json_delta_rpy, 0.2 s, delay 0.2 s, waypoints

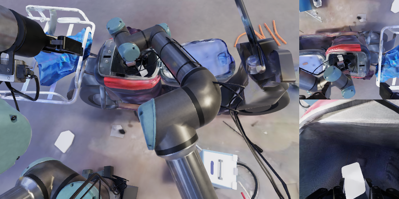R 657 251 580, 4 -22 -98, -23 95 -22, 41. L 366 334 1048, 49 -1 -87, 1 100 -1, 87. Camera 93 28 1397, 41 16 -90, 17 -98 -9

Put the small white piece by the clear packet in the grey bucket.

{"right": {"position": {"x": 3.2, "y": 24.1, "z": -146.6}, "rotation": {"roll": 3.3, "pitch": 2.6, "yaw": -0.9}, "grip": 0.26}}
